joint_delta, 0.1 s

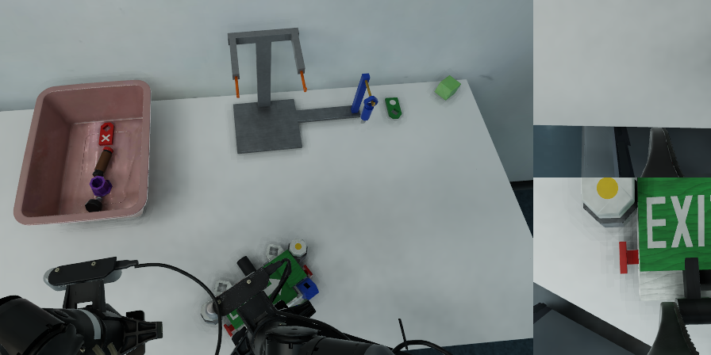R joints 72 98 -55 -18 39 56, 152 2 73, 25 14 -96, 48 -88 0, 38. L joints -33 67 -39 -1 58 -36, 160 190 130, 10 -8 -99, 1 -100 9, 40. Camera 95 1 703, 45 -5 -89, -12 -99 0

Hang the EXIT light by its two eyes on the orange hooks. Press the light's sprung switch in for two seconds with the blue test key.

R454452518488518481501 L500500500500500500499
